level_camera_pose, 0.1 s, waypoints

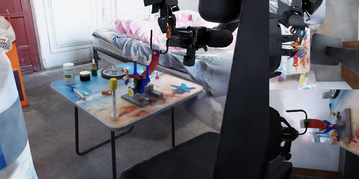R 146 223 989, -75 -2 -66, 66 0 -75, 5. L 136 165 983, 17 96 -20, -75 -1 -66, 31. Camera 461, 0 40 92, 100 0 0
R537556497425498434566500425005 L534541496517596480425499434031

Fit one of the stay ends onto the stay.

R537556497425498434566500425000 L534541496517596480424499434036
